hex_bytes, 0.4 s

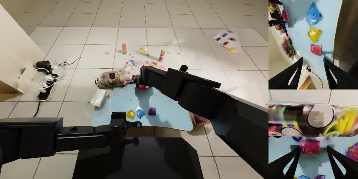R 73 634 404, 0 100 4, 100 -1 8, 75. L -71 584 168, -2 81 58, 1 58 -81, 59. Base. Camera 646, 1 86 52, 100 -1 0

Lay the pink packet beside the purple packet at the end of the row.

8037FD7FE7FF7E97ED4E9800800800800800800658800800800
